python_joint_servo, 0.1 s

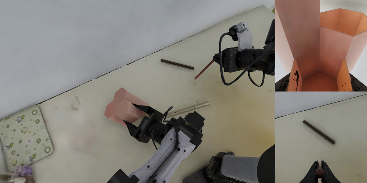R joints -46 83 65 -46 -36 -26, 305 -400 168, 68 15 -72, -10 -95 -29, 6. L joints -70 125 88 -63 -72 60, 285 -72 107, 88 37 -31, -46 83 -33, 54. Camera 104 -2 700, 37 -19 -91, -46 -89 0
right.servo_j([-0.806, 1.450, 1.140, -0.800, -0.633, -0.446])
right.gripper.move(0.006)
left.servo_j([-1.223, 2.178, 1.537, -1.093, -1.256, 1.049])
left.gripper.move(0.054)

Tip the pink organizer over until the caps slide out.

right.gripper.move(0.000)
left.servo_j([-1.237, 2.233, 1.584, -1.257, -1.314, 0.938])
left.gripper.move(0.042)
